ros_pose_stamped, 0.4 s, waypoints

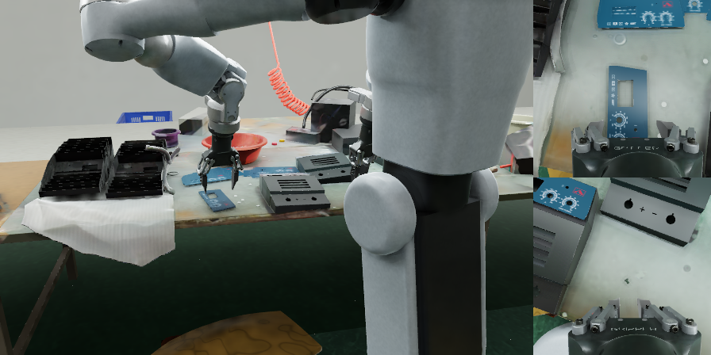R 353 -149 47, 24 2 -97, 8 -100 0, 23. L 497 198 41, 27 -3 -96, -10 -100 0, 73. Camera -522 625 449, 82 -46 -32, -49 -87 0
right_pose: {position: {x: 0.3532, y: -0.1488, z: 0.0470}, orientation: {x: -0.992, y: -0.040, z: -0.120, w: 0.006}}
right_gripper: {position: 0.0230}
left_pose: {position: {x: 0.4965, y: 0.1978, z: 0.0408}, orientation: {x: 0.989, y: -0.049, z: 0.136, w: 0.007}}
left_gripper: {position: 0.0731}

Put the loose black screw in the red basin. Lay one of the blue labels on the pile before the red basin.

right_pose: {position: {x: 0.3532, y: -0.1473, z: 0.0469}, orientation: {x: -0.992, y: -0.041, z: -0.121, w: 0.006}}
right_gripper: {position: 0.0220}
left_pose: {position: {x: 0.4978, y: 0.1995, z: 0.0405}, orientation: {x: 0.989, y: -0.051, z: 0.136, w: 0.008}}
left_gripper: {position: 0.0735}
